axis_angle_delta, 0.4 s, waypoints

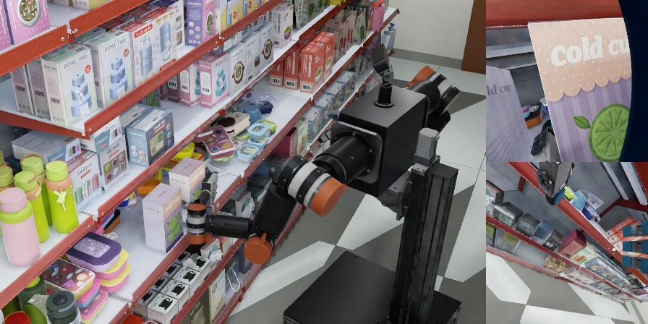R 566 -491 -278, 69 14 -71, -15 99 5, 141, tips -102 -34 150, -164 -200 127, -135 -219 125, -105 -237 123. L 693 380 -192, 92 38 -1, 37 -88 29, 110, tips -103 38 147, -139 177 140, -106 188 141, -73 195 139. Base. Head 30 30. Camera -808 1923 1256, 52 -67 -52, -79 -61 0

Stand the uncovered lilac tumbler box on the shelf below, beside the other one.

right position: 0.0 0.0 0.0; gripper: 14.2; index: 0.0 0.0 0.0
left position: 0.0 0.0 -1.2; rotation: -0.35 0.93 0.12 0.5; gripper: 14.1; thumb: 0.0 -0.1 0.0; index: -1.3 2.0 -0.8; middle: -1.7 2.8 -1.1; ring: -1.8 3.2 -0.9
base: 0.0 0.0 0.0
head: -0.1 0.0
